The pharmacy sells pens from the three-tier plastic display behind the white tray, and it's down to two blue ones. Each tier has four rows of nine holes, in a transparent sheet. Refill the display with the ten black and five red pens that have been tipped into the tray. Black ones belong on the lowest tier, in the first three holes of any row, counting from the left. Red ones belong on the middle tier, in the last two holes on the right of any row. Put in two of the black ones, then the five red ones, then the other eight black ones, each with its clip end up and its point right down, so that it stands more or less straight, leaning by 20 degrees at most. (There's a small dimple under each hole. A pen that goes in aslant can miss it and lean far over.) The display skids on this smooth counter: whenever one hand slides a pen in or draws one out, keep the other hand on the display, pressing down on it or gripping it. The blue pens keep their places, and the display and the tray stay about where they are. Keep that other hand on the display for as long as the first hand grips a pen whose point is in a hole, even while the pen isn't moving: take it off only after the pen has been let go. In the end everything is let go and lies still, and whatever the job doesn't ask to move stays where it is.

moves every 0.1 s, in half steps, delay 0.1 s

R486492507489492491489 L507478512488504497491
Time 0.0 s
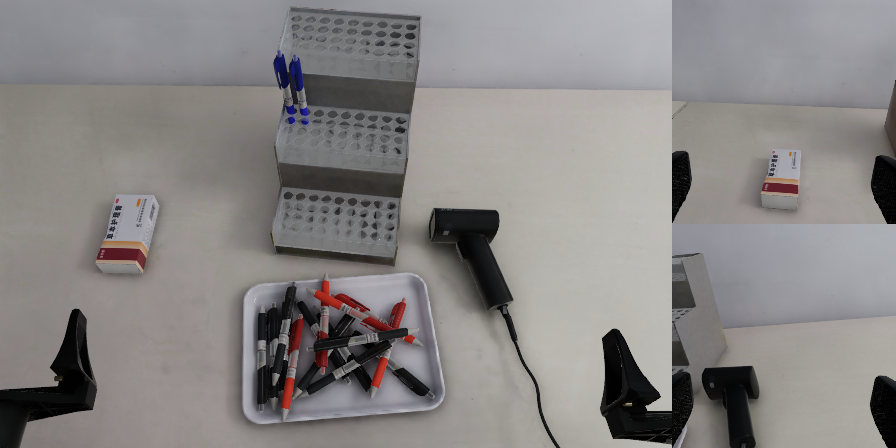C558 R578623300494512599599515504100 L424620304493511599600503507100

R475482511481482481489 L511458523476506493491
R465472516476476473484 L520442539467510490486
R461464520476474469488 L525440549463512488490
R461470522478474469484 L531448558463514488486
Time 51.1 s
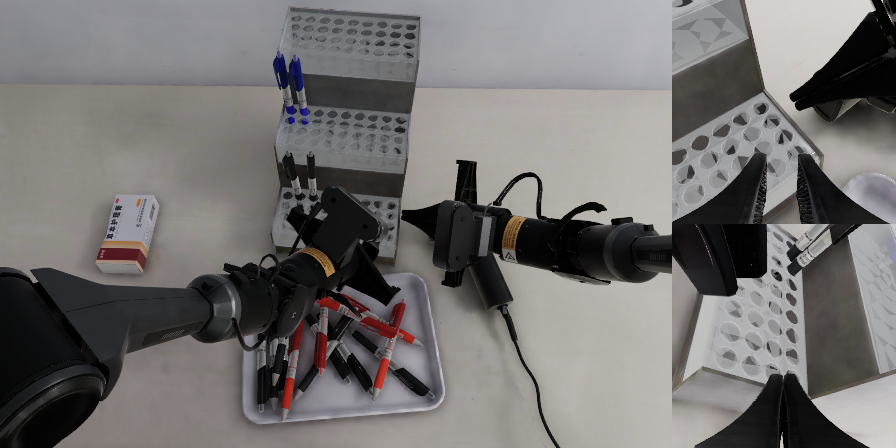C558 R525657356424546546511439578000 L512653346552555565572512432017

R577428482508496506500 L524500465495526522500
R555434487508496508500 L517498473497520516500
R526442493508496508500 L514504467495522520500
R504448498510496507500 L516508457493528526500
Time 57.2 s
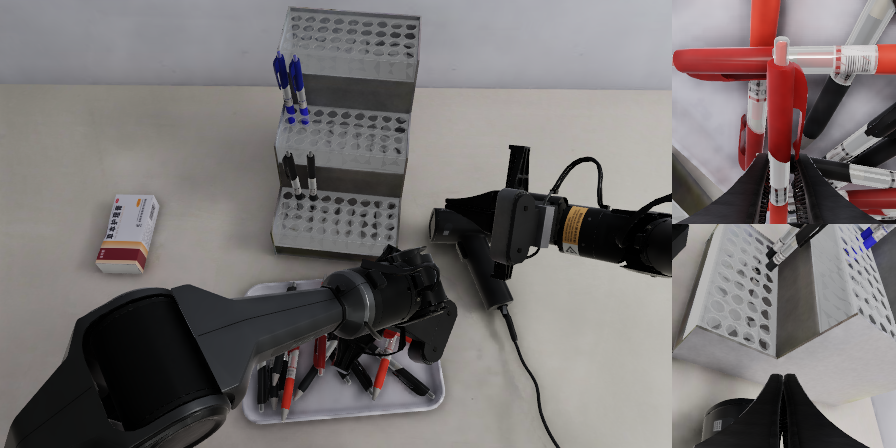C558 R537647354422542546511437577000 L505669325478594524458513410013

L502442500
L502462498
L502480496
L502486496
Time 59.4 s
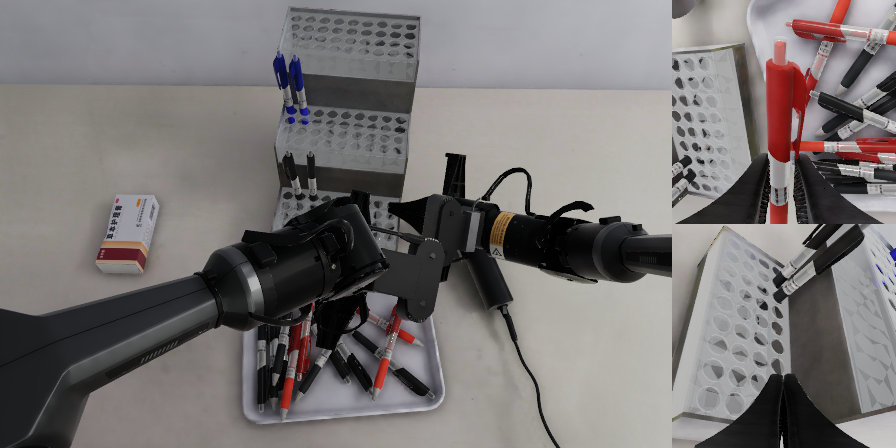C558 R518654357422541547513437577000 L503640325506593535478536409013

R484536503 L500440506512480455490
R490530501 L507444516511478453490
R492520500 L518458529509478453490
R492516500 L522466539509476453490
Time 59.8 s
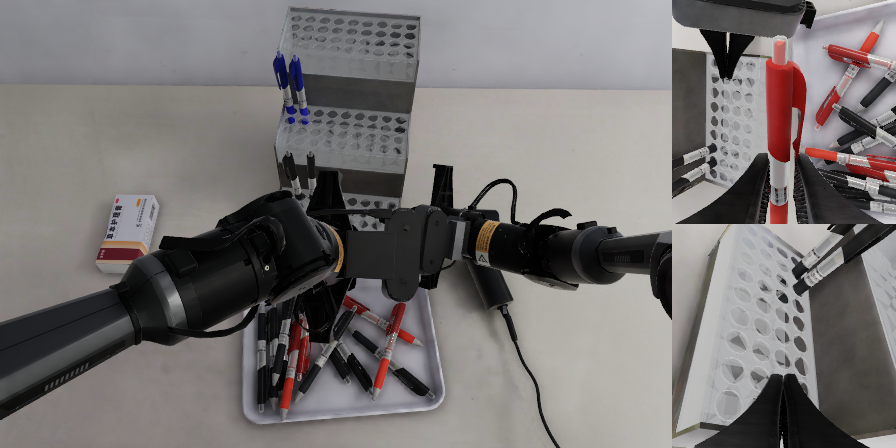C558 R516660357423543547512438577000 L502629327525586544499545411013

R492512498 L525468545507476454490
R492514498 L525466545507476452491
R494520496 L523462547507476452491
R496526496 L519458547507476452491
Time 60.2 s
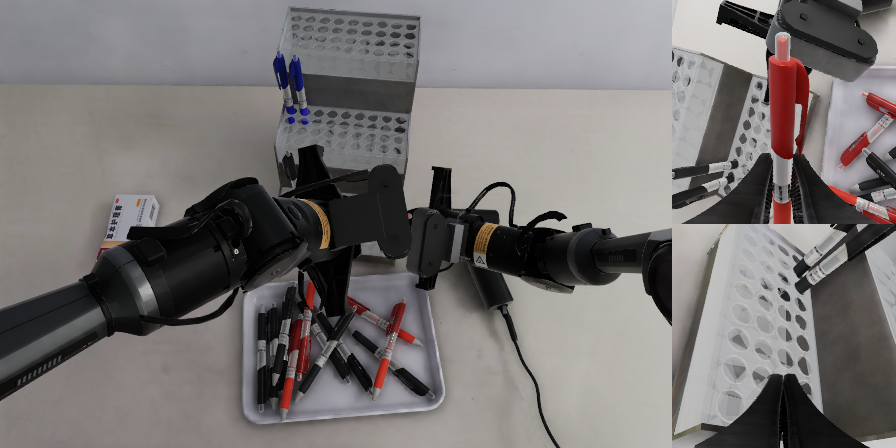C558 R516661358422541547513436576000 L505624334538577551522546414010

R496526494 L515454547507476452491
R498526494 L513450547507476452491
R500526492496500494500 L509446546509478449491
R500526492496500494500 L505444546509478449491
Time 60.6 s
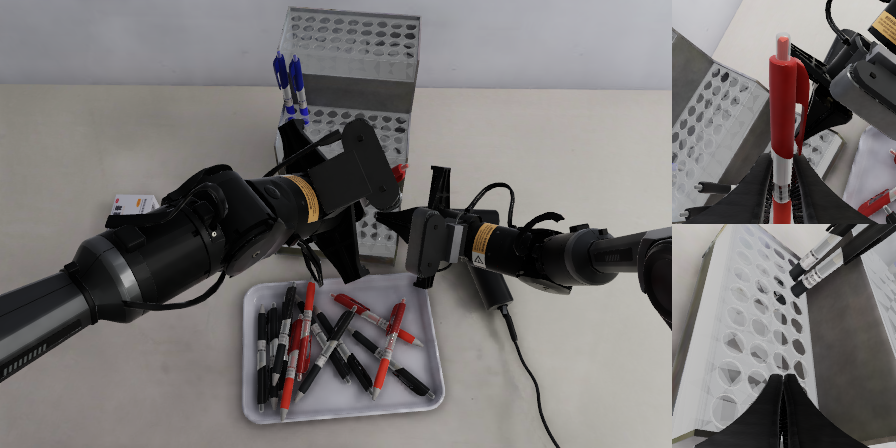C558 R515661358421539548514435575000 L506618341547566559541542419010

R500526492496500494500 L501442546509478449491
R500526492496500494500 L499442548509480449491
R500526492496500494500 L507456562507480450491
R500524492496500496500 L514470575505480450491
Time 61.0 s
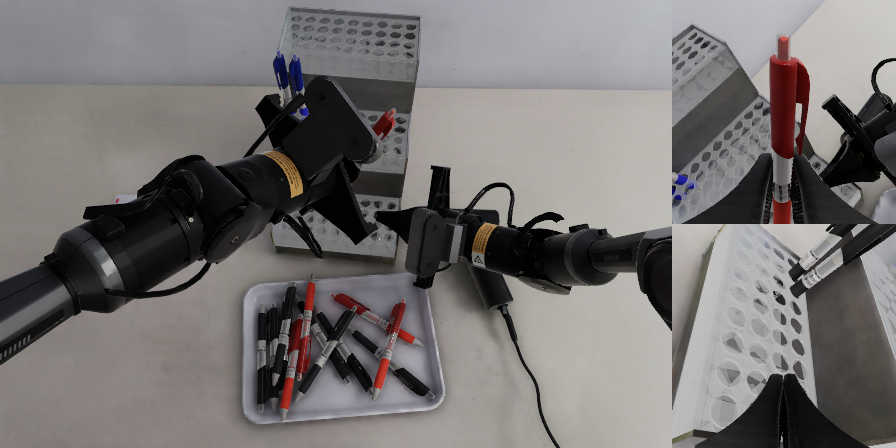C558 R515661358422539548513435574000 L506608350554548569562532428010

R500524492494500496500 L523494585501480454491
R500524492494500496500 L527510589500482458491
R501524490494500494500 L527514583500486462491
R501524490494500494500 L525516583500486464491
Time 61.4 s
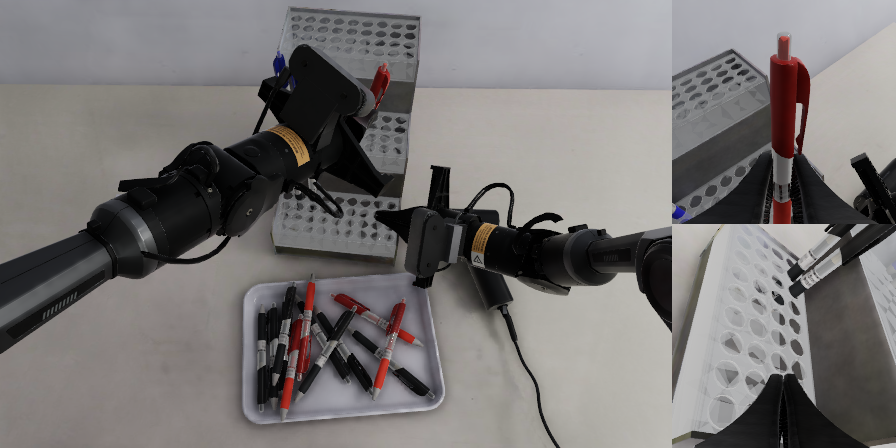C558 R515660358422539549514434574000 L509609361556538574574518435010

R501524490494500496500 L523518583502488466491
R499522490494498496500 L520518575502490470491
R499522490494498496500 L522516565503492476491
R502522492494500496500 L525512553503496482491
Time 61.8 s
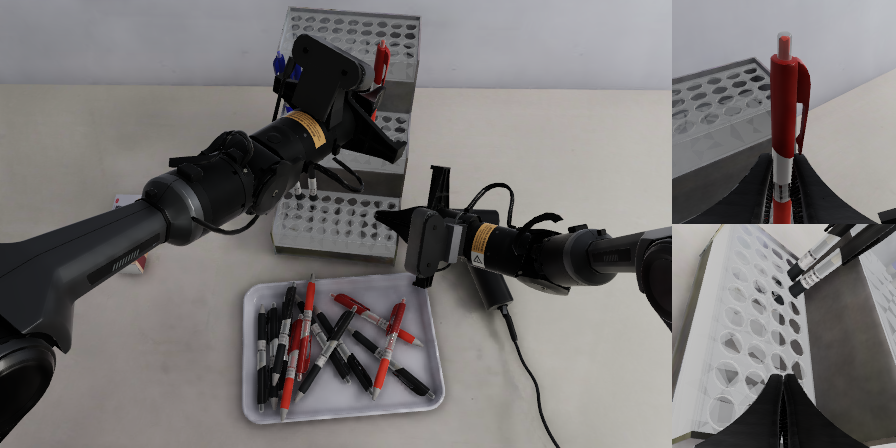C558 R515660358422539549514434574000 L512614375555530578581504441010

R502522492494500496500 L524506543503498488491
R502522492494500496500 L520506535503498490491
R502522492494500494500 L513504525504498492491
R501522490494500494500 L513504521504498494491
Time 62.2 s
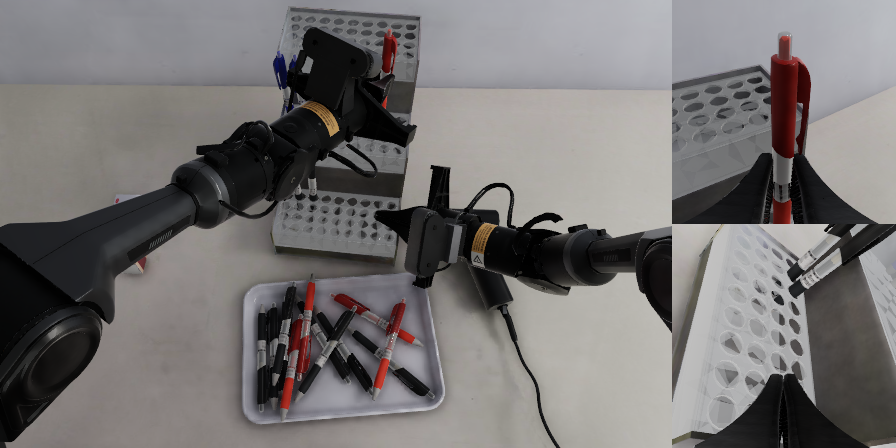C558 R515660358422539549514434574000 L515616380555528579581501442010

R501522490494500496500 L513502521504500494491
R499520490494498496500 L513500521
R499520490494498496500 L513502519
R502522492494500496500 L515502517
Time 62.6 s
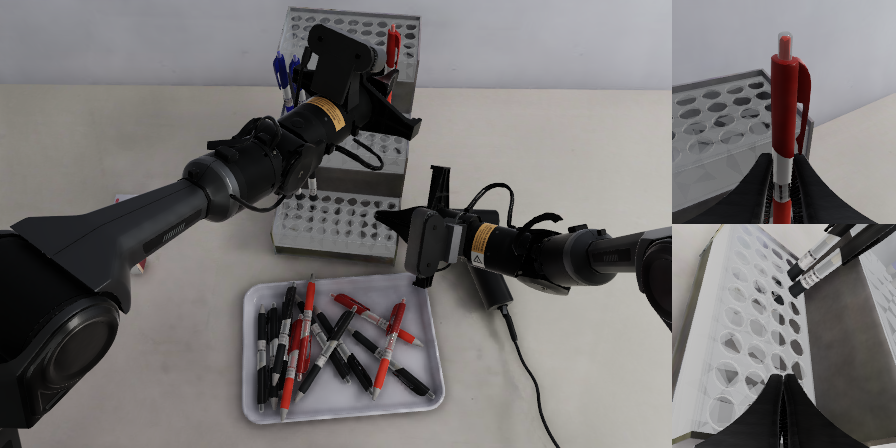C558 R515660358422539549514434574000 L516616383555527579582500443010

R502522492494500496500 L513504517
R502522492494500496500 L511506511
R502522492494500494500 L506508506
R501522490494500494500 L504508504
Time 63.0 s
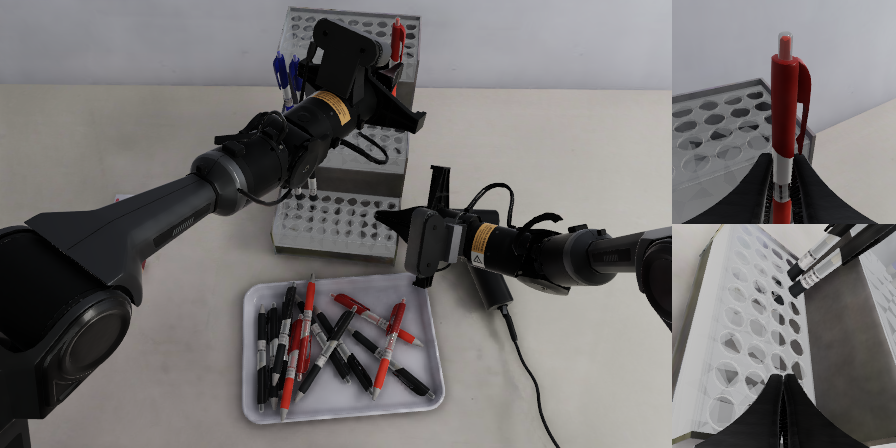C558 R515660358422539549514434574000 L518616385556525579582500443010

R501522490494500496500 L504506504
R499520490494498496500 L504506504
R499520490494498496500 L504508504
R502522492494500496500 L504506502
R502522492494500496500
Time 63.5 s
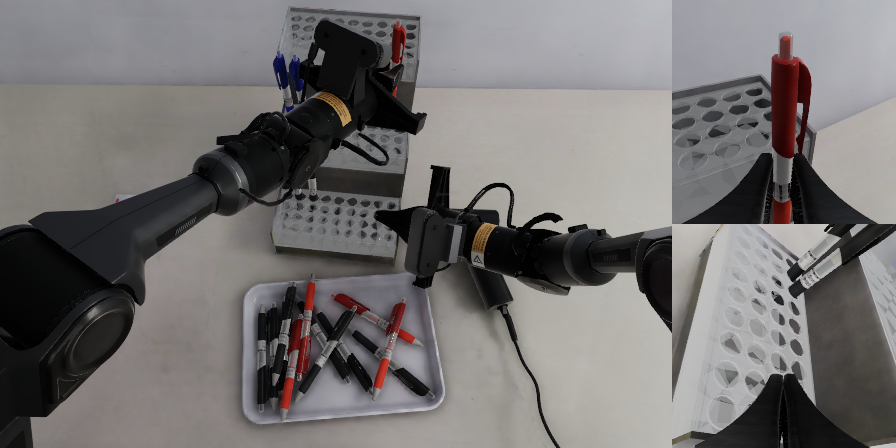C558 R515660358422539549514434574000 L518617385556526579582500442010

R502522492494500496500 L502496500
R501522490494500494500 L502494500
R501522490494500494500 L502494500
R502522492494500496500
